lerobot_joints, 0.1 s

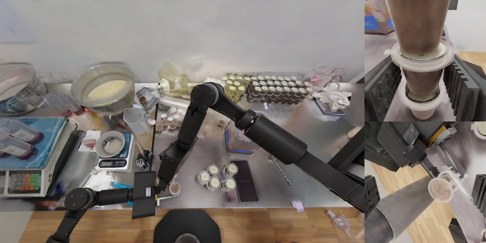R joints -39 102 37 -52 67 99 -5, 370 81 161, -48 31 -82, 70 -44 -57, 79. L joints -75 -93 108 -101 -73 67 88, 341 76 56, 10 -98 -17, -99 -10 0, 36. Camera 293 46 631, 52 -1 -85, -1 -100 1
{"right_j1.pos": -38.9, "right_j2.pos": 102.2, "right_j3.pos": 37.2, "right_j4.pos": -52.2, "right_j5.pos": 67.3, "right_j6.pos": 98.9, "right_j7.pos": -5.4, "right_grip.pos": 99, "left_j1.pos": -75.1, "left_j2.pos": -92.6, "left_j3.pos": 107.8, "left_j4.pos": -101.4, "left_j5.pos": -73.2, "left_j6.pos": 67.0, "left_j7.pos": 88.1, "left_grip.pos": 45}

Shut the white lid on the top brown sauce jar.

{"right_j1.pos": -39.1, "right_j2.pos": 102.1, "right_j3.pos": 36.9, "right_j4.pos": -54.5, "right_j5.pos": 67.7, "right_j6.pos": 99.9, "right_j7.pos": -3.3, "right_grip.pos": 100, "left_j1.pos": -75.1, "left_j2.pos": -92.6, "left_j3.pos": 107.8, "left_j4.pos": -101.4, "left_j5.pos": -73.2, "left_j6.pos": 67.0, "left_j7.pos": 88.1, "left_grip.pos": 31}
